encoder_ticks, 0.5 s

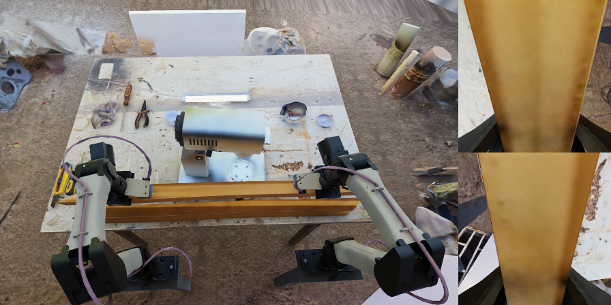R joints 10 69 57 -69 1 -80, 212 -276 160, 15 0 -99, 99 -1 15, 43. L joints 14 72 57 -67 3 105, 221 357 155, 15 -1 -99, -99 2 -15, 51. Camera -102 41 976, 49 -3 -87, -4 -100 1
2158,2834,2693,1264,2060,1139,43,2212,2868,2702,1284,2079,3242,51

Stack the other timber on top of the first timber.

2160,2872,2631,1258,2055,1146,0,2206,2901,2648,1267,2049,3238,10
